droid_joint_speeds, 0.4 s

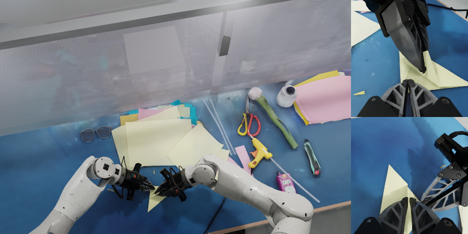R joints -42 -57 9 -89 0 -17 46, 305 91 22, -22 75 -62, 66 59 47, 5. L joints 73 -39 -54 -94 -8 4 -71, 325 121 11, -12 -70 -71, -99 17 0, 0. Camera 39 -9 1200, 46 3 -89, 2 -100 -2

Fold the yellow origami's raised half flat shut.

[0.21, -0.20, -0.01, 0.20, 0.43, 0.39, 0.62, 0.59, 0.00, 0.00, 0.00, 0.00, 0.00, 0.00, 0.00, 1.00]
